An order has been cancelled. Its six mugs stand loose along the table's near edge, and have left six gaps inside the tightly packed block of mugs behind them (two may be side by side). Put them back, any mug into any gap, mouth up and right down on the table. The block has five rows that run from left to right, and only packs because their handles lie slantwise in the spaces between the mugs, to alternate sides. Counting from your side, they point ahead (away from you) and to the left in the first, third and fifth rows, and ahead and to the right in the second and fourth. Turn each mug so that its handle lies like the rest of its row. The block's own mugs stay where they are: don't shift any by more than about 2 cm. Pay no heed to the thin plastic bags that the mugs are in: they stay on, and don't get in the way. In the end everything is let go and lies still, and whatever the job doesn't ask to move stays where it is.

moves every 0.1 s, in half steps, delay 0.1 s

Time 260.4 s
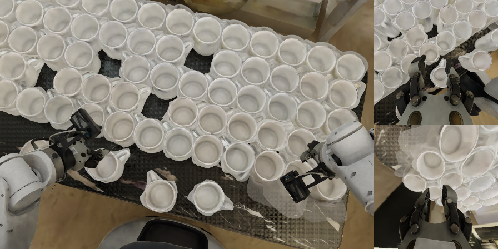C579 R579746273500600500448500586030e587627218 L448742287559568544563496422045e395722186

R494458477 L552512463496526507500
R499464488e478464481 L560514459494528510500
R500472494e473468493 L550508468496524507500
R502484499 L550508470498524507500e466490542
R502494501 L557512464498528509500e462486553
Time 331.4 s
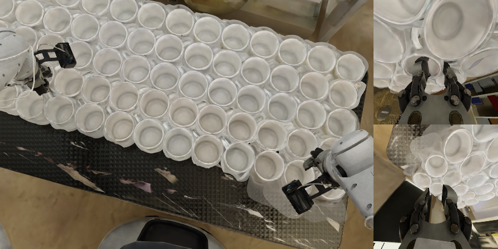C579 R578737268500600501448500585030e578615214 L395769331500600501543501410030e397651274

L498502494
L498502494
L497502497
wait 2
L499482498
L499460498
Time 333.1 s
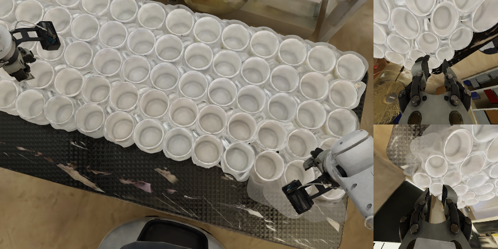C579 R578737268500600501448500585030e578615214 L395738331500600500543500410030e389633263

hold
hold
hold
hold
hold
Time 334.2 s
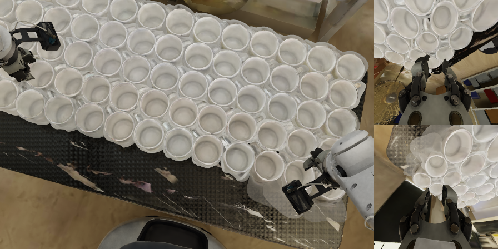C579 R578737268500600501448500585030e578615214 L395738331500600500543500410030e389633263

done
